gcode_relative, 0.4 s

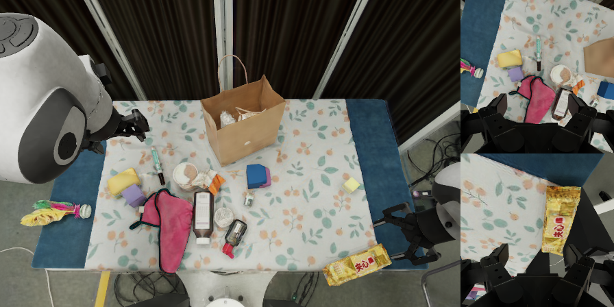R 288 -412 134, -19 48 -86, -91 -40 -3, 74. L 431 226 358, 10 4 -99, 38 -93 0, 80. Camera 192 -31 887, 39 4 -92, 5 -100 -2

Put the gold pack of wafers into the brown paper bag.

T1 G91 G1 X-16.7 Y-12.8 Z-19.5 A-0.3 B-0.3 C-0.1 S74.4
T2 G91 G1 X0.0 Y0.0 Z0.0 A0.0 B0.0 C0.0 S79.8
